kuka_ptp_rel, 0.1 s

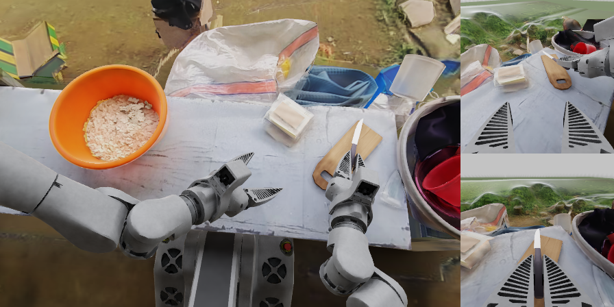R joints -98 -46 -4 -133 60 -21 -54, 513 -353 58, 83 -27 -49, -30 -95 0, 15. L joints -40 25 147 -135 -103 -20 41, 437 -114 111, 51 -58 -64, -75 -66 0, 103. Camera 240 -76 767, 35 7 -94, 8 -100 -4

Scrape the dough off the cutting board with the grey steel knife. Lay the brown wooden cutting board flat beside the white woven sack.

R: PTP_REL {A1 0.10, A2 2.12, A3 0.04, A4 0.62, A5 -2.02, A6 -0.93, A7 0.94}
R: GRIP(0.0)
L: PTP_REL {A1 -0.19, A2 0.24, A3 0.24, A4 -0.25, A5 0.12, A6 -0.05, A7 -0.03}
L: GRIP(103.7)
